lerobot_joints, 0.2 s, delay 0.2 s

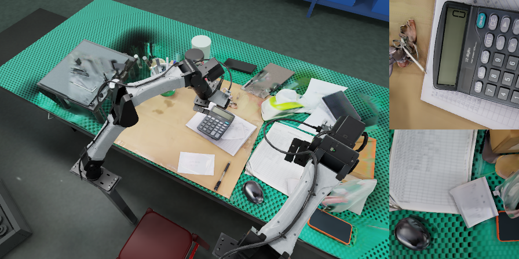R joints -12 76 98 -84 -6 -11, 273 -373 308, 48 -1 -88, -1 -100 0, 98. L joints -35 134 136 -68 -2 56, 450 23 161, 36 -21 -91, -93 -4 -37, 97. Camera -176 -231 958, 49 26 -83, 47 -88 0
{"right_j1.pos": -12.4, "right_j2.pos": 76.2, "right_j3.pos": 98.4, "right_j4.pos": -84.0, "right_j5.pos": -5.7, "right_j6.pos": -10.5, "right_grip.pos": 100, "left_j1.pos": -34.9, "left_j2.pos": 133.5, "left_j3.pos": 136.4, "left_j4.pos": -68.1, "left_j5.pos": -1.9, "left_j6.pos": 55.7, "left_grip.pos": 99}

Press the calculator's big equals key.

{"right_j1.pos": -12.4, "right_j2.pos": 76.2, "right_j3.pos": 98.4, "right_j4.pos": -84.0, "right_j5.pos": -5.7, "right_j6.pos": -10.5, "right_grip.pos": 100, "left_j1.pos": -33.1, "left_j2.pos": 131.3, "left_j3.pos": 134.1, "left_j4.pos": -66.6, "left_j5.pos": -1.9, "left_j6.pos": 55.7, "left_grip.pos": 100}
